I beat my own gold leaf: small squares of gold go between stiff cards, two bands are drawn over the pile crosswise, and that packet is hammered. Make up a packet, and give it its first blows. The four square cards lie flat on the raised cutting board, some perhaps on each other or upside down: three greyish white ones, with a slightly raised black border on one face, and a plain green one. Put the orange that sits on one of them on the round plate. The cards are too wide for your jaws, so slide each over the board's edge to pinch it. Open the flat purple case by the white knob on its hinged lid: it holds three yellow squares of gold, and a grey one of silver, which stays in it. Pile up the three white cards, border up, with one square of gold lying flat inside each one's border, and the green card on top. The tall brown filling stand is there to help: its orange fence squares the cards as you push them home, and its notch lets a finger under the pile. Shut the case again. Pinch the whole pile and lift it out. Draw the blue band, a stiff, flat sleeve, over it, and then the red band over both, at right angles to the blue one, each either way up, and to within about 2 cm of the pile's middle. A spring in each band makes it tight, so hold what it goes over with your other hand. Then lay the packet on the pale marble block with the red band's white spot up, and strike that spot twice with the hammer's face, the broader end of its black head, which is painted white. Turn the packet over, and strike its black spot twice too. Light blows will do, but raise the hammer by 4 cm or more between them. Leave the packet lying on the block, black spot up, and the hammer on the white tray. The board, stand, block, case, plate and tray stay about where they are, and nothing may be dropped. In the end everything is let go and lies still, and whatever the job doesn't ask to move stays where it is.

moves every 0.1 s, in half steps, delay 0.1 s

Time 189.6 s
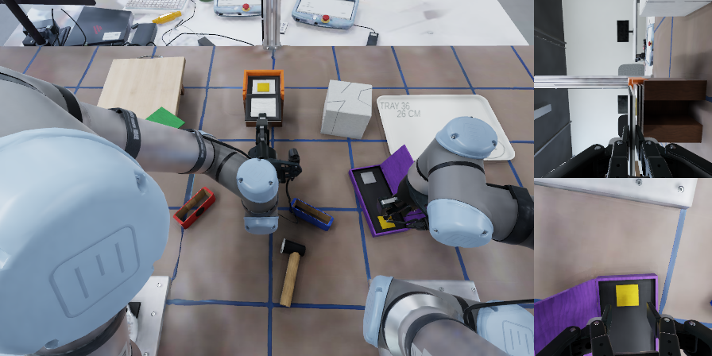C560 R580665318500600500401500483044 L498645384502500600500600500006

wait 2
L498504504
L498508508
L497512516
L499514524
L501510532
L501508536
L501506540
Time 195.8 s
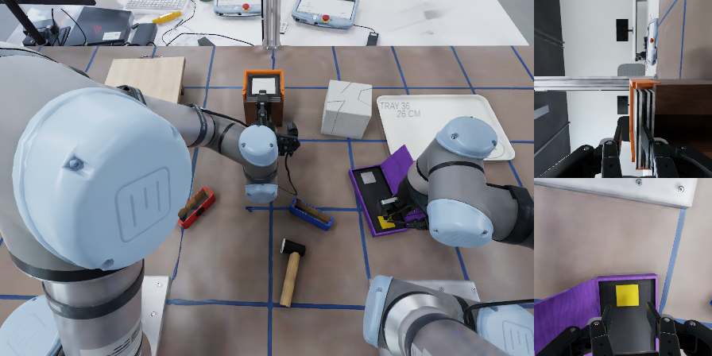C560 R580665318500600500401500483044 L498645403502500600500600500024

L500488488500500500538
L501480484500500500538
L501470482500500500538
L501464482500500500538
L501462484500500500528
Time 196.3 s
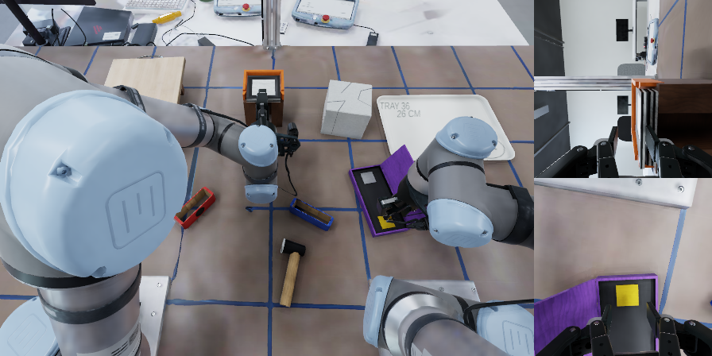C560 R580665318500600500401500483044 L498643402502501600500600499041

L501460484500500500514
L501460484
L500460486
L500466488
L500472490
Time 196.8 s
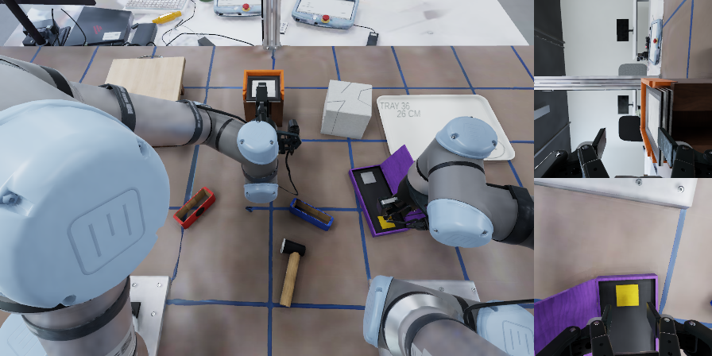C560 R580665318500600500401500483044 L498638400502501600500600499062

L500482492
L500488494
L500492496
L500496498
L500496498
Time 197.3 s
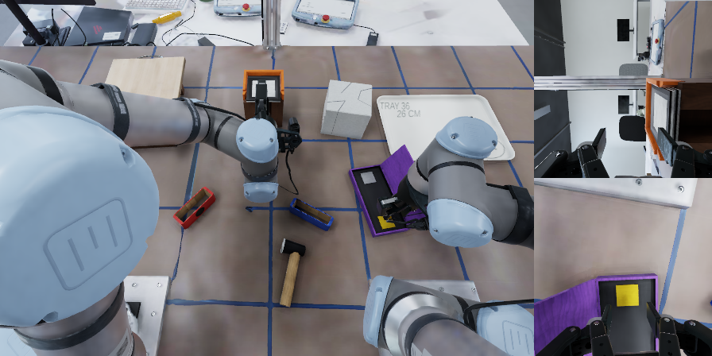C560 R580665318500600500401500483044 L498635399502501600500600499062

hold
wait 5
L466504495496496500500
L377510474484484499500
L260522434468466497500
L276520439470468497500
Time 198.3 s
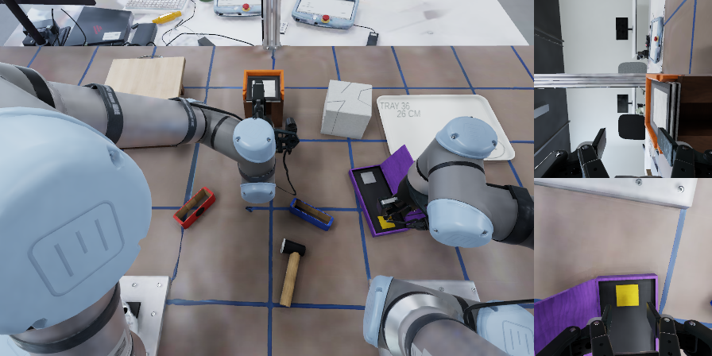C560 R580665318500600500401500483044 L493635397499503600500600497062

L201534386460454495500
L271528403470464495500
L231542353462452493500
L300534380472464493500
L289542349468458491500
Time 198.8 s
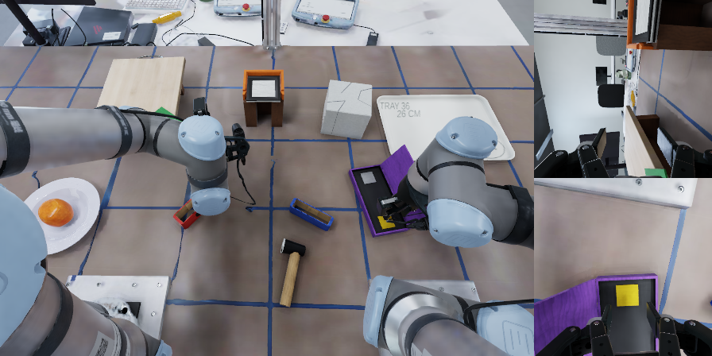C560 R580665318500600500401500483044 L454639383480521596505598480062

L322540360472462491500
L369532392480472493500
L416522427486480496500
L453512458492490498500
L477506479496494500500
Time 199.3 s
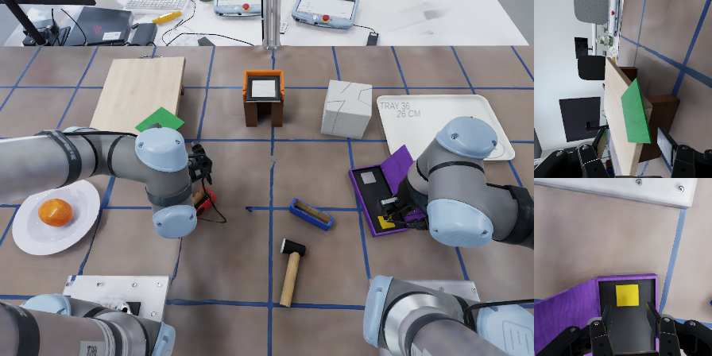C560 R580665318500600500401500483044 L430644365465533588513594469062

L488504490
L494502496
hold
hold
hold
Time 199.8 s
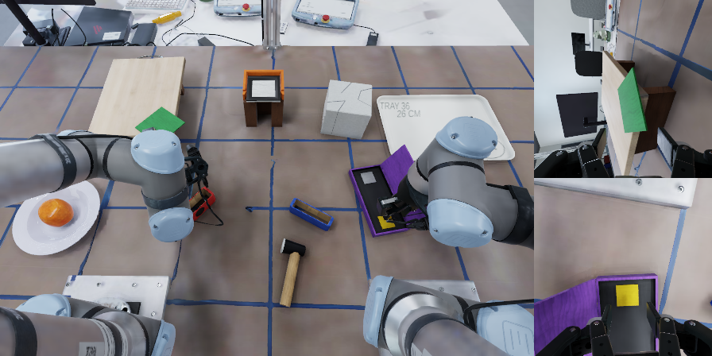C560 R580665318500600500401500483044 L428645363463535586513594468062

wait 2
R500502500
R500506500
R500514500
R500522500
R500520498
R500522498
R500524498
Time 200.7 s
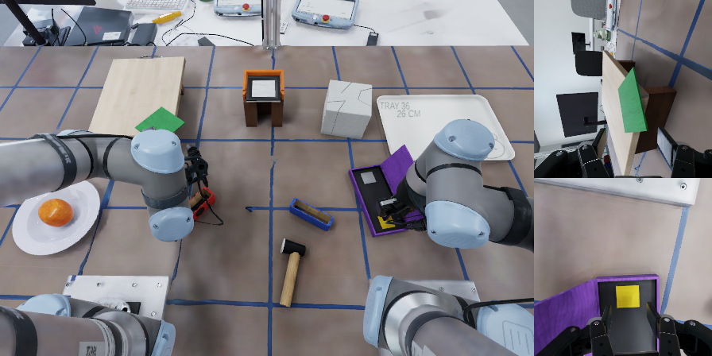C560 R580667318500600500401500483044 L428645363463535586513594468062

R500524500
R500524500
R500524500
R500522500
R500520500
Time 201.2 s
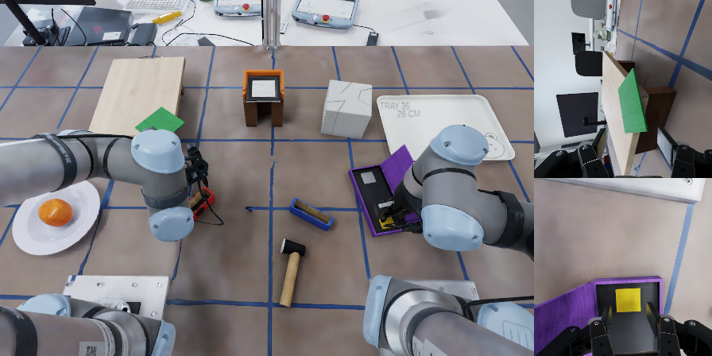C560 R580670318500600500401500483044 L428645363463535586513594468062

R500518500
R500516498
R500514498
R500514498
R500512500
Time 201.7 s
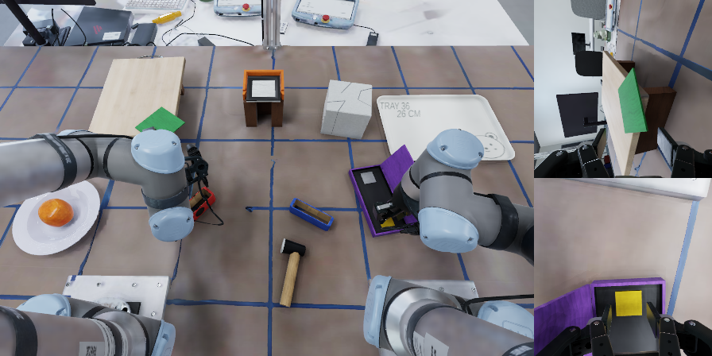C560 R580673318500600500401500483044 L428645363463535586513594468062

R500512500
R500510500
R500510500
R500508500
R498508498
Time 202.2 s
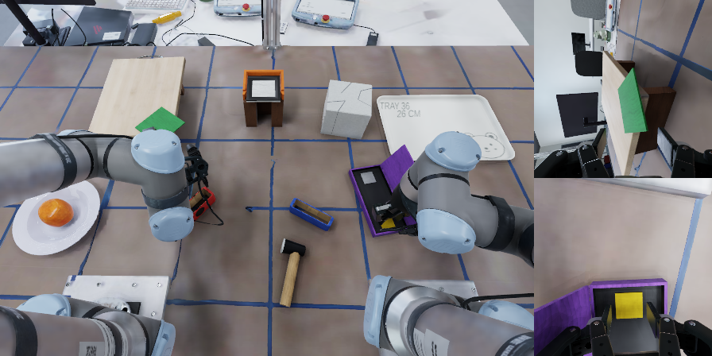C560 R580675318500600500401500483044 L428645363463535586513594468062

R498508498
R498508498
R500510500
R500508500
R500508500
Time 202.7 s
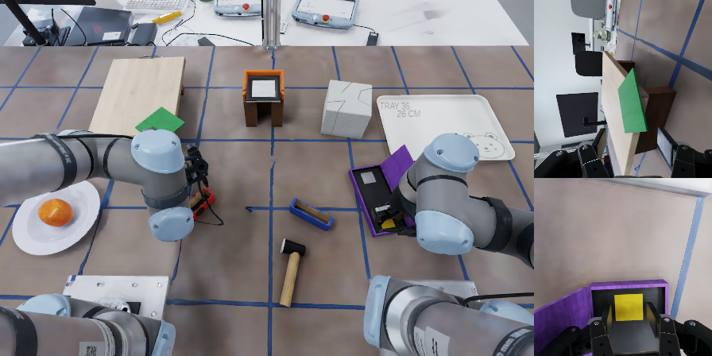C560 R580676318500600500401500483044 L428645363463535586513594468062

R500508500
R500506498
R500506498
R500504498
hold
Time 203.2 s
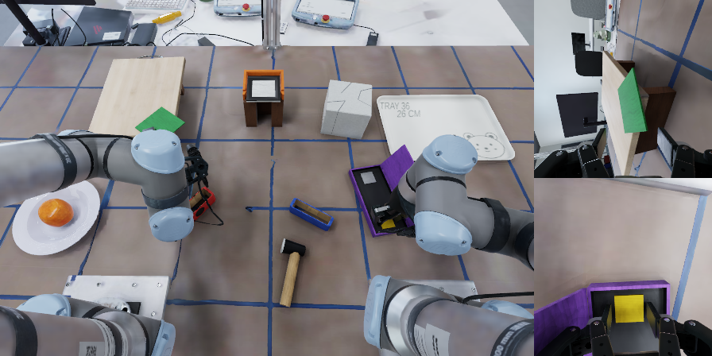C560 R580677318500600500401500483044 L428645363463535586513594468062

hold
hold
hold
R500502500500500500487
R500500500500500500487
R500500500500500500487
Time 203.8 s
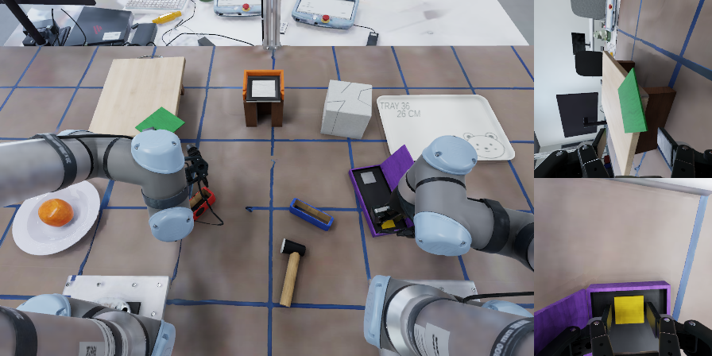C560 R580677318500600500401500483044 L428645363463535586513594468062

hold
R500500500500500500494
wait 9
R500496500
R500492500
R500484500500500500465
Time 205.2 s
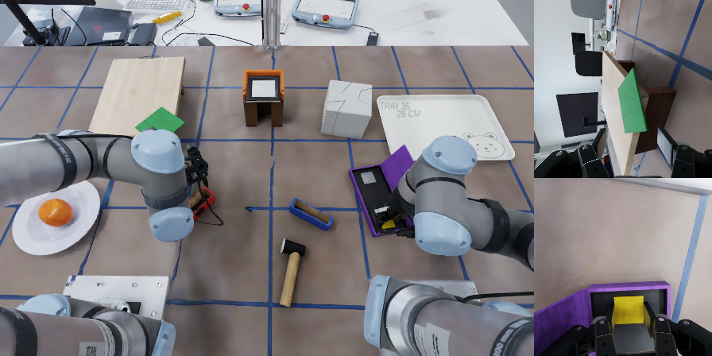C560 R580677318500600500401500483035 L428645363463535586513594468062

R500474502
R500466502
R500462502
R498458502
R496456502
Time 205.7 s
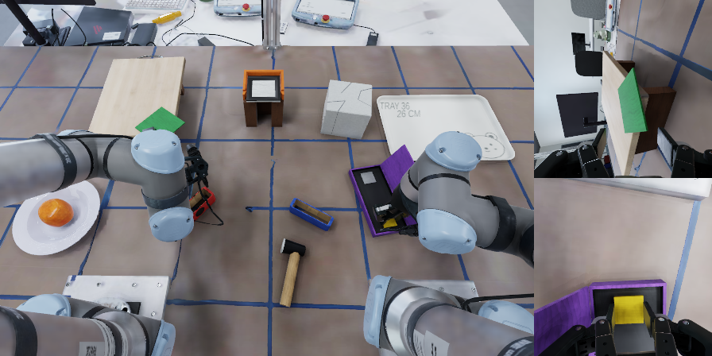C560 R580674317500600500401500483035 L428645363463535586513594468062

R494458502
R492458500
R494464500
R494472500
R496480500
